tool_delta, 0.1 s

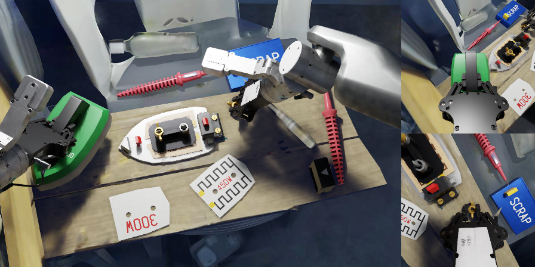R 73 1040 420, -41 90 12, 29 0 96, 16. L -243 928 332, 33 71 62, 89 0 -46, 22. Camera 1119, 0 95 33, 100 0 0

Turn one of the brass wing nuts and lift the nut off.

R500501501500500500514 L500500500500500500478
